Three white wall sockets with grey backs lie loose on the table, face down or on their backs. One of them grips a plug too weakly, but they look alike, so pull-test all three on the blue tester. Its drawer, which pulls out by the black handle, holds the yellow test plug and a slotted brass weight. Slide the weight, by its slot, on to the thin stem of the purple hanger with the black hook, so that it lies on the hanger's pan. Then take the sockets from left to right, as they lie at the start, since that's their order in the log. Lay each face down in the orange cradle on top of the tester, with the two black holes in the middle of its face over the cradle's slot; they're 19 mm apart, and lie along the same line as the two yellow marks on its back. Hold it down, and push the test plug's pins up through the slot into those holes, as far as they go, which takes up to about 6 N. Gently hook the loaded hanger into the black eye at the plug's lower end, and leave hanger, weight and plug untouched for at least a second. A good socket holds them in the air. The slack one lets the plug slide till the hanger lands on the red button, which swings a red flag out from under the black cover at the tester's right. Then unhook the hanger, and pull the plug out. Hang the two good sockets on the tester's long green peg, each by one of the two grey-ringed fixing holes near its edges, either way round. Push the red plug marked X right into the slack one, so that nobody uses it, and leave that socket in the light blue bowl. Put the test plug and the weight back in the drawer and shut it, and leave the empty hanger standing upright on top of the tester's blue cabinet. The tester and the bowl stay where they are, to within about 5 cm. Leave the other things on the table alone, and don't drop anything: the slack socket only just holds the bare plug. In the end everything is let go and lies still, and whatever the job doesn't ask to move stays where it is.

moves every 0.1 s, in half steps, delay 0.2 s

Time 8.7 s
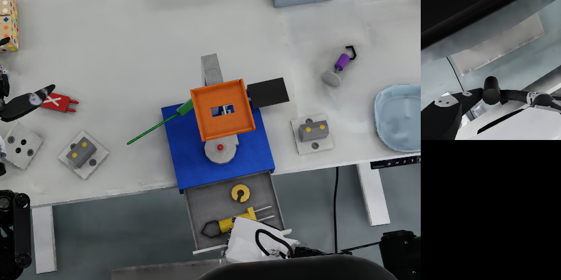C573 R517787277494599485407500537018e599702278 L422739355570507572432472568097e423729232

R499500494
R498500496
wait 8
R500500496498500502525
R500500496498500502525
R500500498500500500515
R501500506
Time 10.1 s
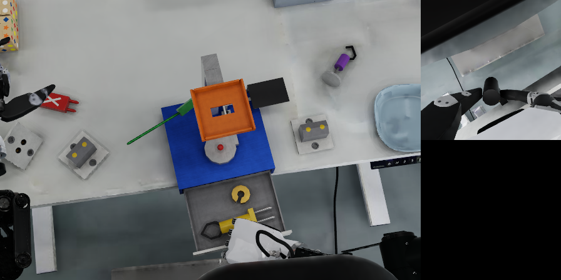C573 R517787276493598483407500537031e599702277 L422739355570507572432472568097e423729232

R502500504
R502500504
hold
R503490510
R505480514
R505474516
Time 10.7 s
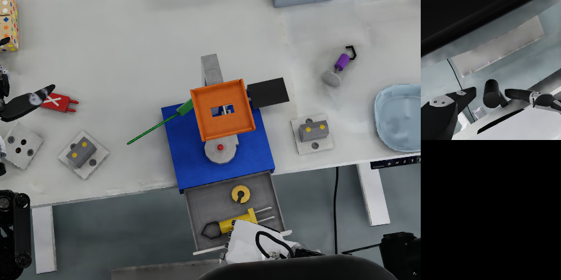C573 R517787276494598484407500537032e599702277 L422739355570507572432472568097e423729232

R505478514
R507478515
R507476515
R506474519
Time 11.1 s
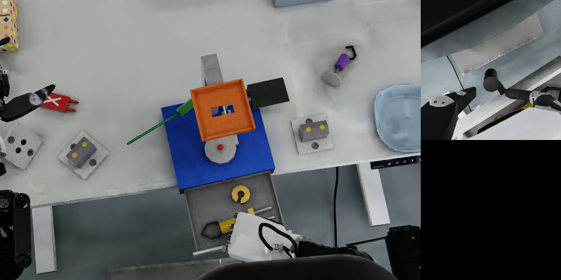C573 R518782279494598484407500537032e601698278 L422739355570507572432472568097e423729232

R505478514
R503488508
R500496502
hold
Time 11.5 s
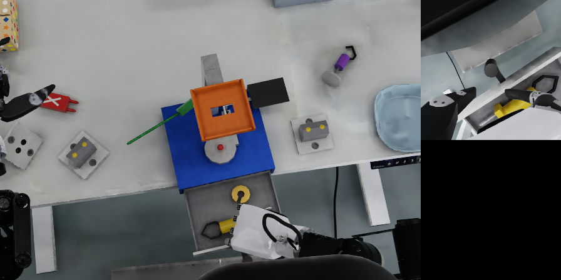C573 R519778281494599484407500537032e603695279 L422739355570507572432472568097e423729232

hold
R497498508e500500500
R493498534502508502500e496504500
R490498567506518503500e494508501
R486496597510526505500e488514501
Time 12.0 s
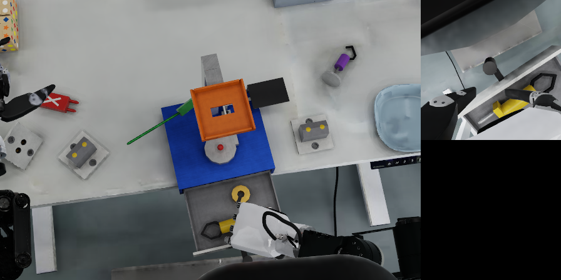C573 R519778283493599484408500538032e602695279 L422739355570507572432472568097e423729232

R485492621509534507500e486518501
R490484642507542509500e482520500
R500478657507548513500e480522500
R514474664505554516500e478526500
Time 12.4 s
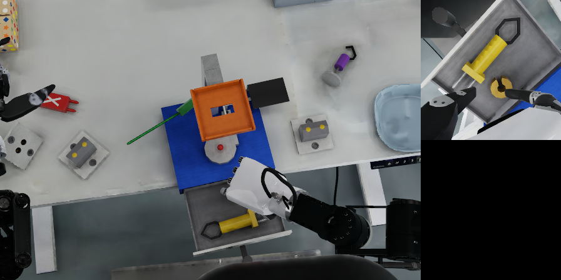C573 R515774310485599494420491560032e600698279 L422739355570507572432472568097e423729232

R530470663500560520500e476528498
R547472655496564524500e474528498
R566482640490568525500e472528498
R582494624485568529500e472528496
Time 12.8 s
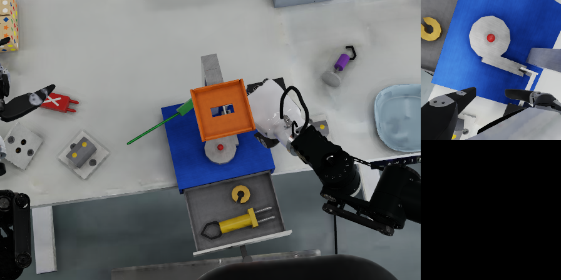C573 R520767341472596504449481584032e596702279 L422739355570507572432472568097e423729232

R592508600483566531500e472528496
R598524575479564530500e474528494
R596538551477562532500e474526494
R590552526475556532500e477524492
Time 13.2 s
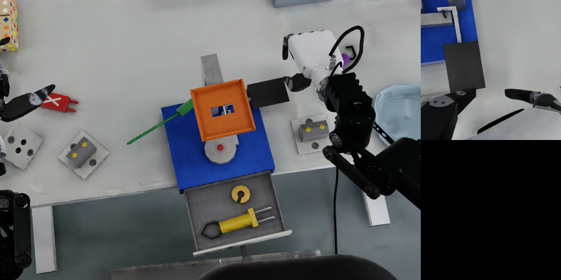C573 R540765368453587515506486599032e590708278 L422739355570507572432472568097e423729232

R580558509475550528500e479520492
R565560494478542524500e480518494
R547554486480534520500e484514495
R535544485484526517500e488510495
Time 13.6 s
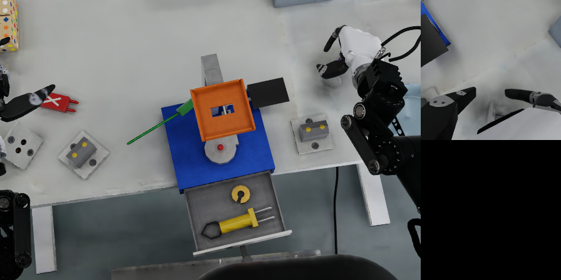C573 R557774372442579521542507590032e586711277 L422739355570507572432472568097e423729232

R519528488491514509500e492508497
R507514493496506504500e496504498
R500508496
R498504498
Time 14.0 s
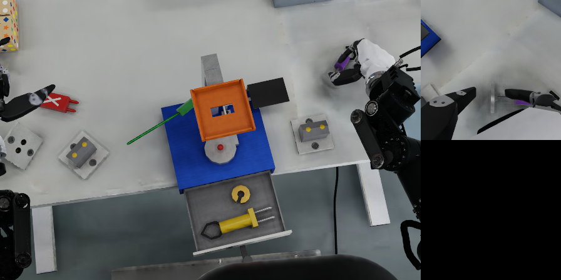C573 R561779371439576523552516584032e585713277 L422739355570507572432472568097e423729232

hold
hold
hold
R498512500500500500487 L509502493489500493460
R500524500500498500487 L518506483479502486460
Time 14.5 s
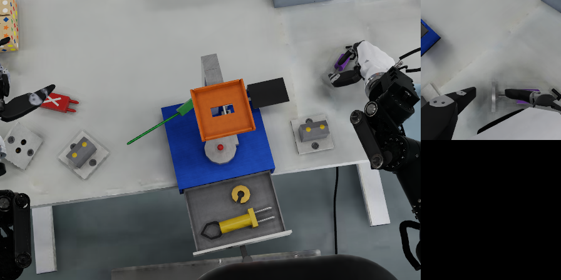C573 R561780370439576523552517583032e584713277 L422739355570507572432472568097e423729231

R500524498500498500494 L518502483483502486465
R498522500 L514504483483502486485
R498524500 L516506479481502486494
R498524500 L516506477481502486500
